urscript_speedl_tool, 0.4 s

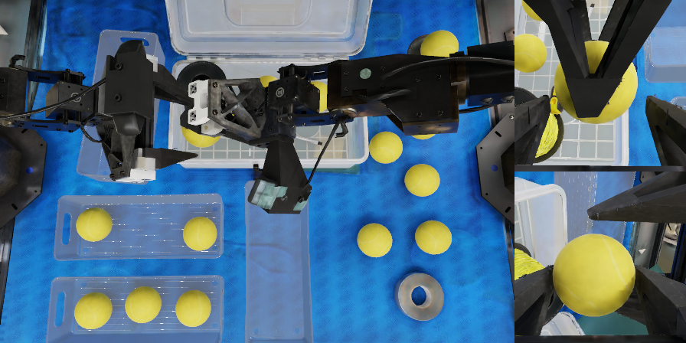R -69 496 167, -76 65 5, -65 -76 -7, 52. L -89 503 163, 74 67 5, 2 6 -100, 62. Camera 678, 0 98 20, 100 0 0

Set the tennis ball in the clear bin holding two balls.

speedl(in_tool([-0.002, 0.003, 0.004, -0.01, 0.00, 0.01]), a=5) # right
rq_move(63) # right
speedl(in_tool([-0.001, -0.002, -0.004, 0.01, -0.01, 0.01]), a=5) # left
rq_move(0) # left
